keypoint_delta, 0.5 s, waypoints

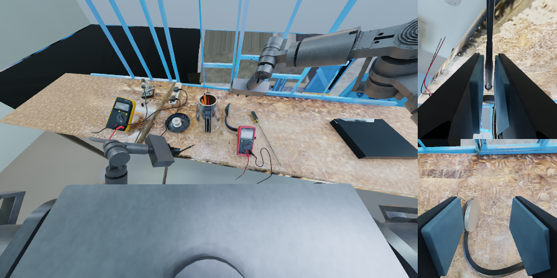R 183 414 548, 5 76 65, 99 5 -13, 39. L -170 569 272, 56 77 31, -49 1 87, 8. Base. Head 0 58. Camera 625, 0 85 53, 100 0 0

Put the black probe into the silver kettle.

R500500500496500501505500499 L538459545524484494501497504
